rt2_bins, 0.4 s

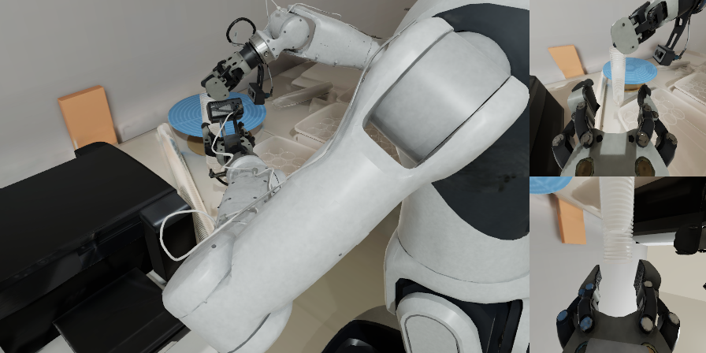R 586 4 264, 43 74 -51, -86 50 0, 59. L 481 66 213, 86 -50 2, -50 -86 0, 71. Camera -93 616 664, 51 -62 -59, -78 -63 0

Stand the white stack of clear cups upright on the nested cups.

0 114 104 145 128 127 128 129 128 128 128 128 128 128 102
